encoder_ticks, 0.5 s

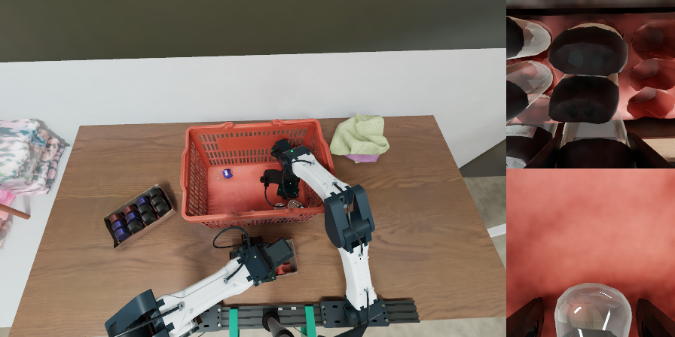R joints 22 134 106 -63 0 -54, 411 -84 22, -2 -1 -100, 97 -25 -2, 59. L joints -61 82 51 -54 0 -67, 121 38 80, 4 -7 -100, 11 -99 7, 41. Camera 46 59 916, 46 -2 -89, -3 -100 0
2303,3570,3255,1331,2046,1438,59,1349,2979,2630,1430,2050,1287,41

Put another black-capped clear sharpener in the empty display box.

2303,3569,3260,1333,2033,1439,54,1349,3047,2632,1454,2048,1289,35
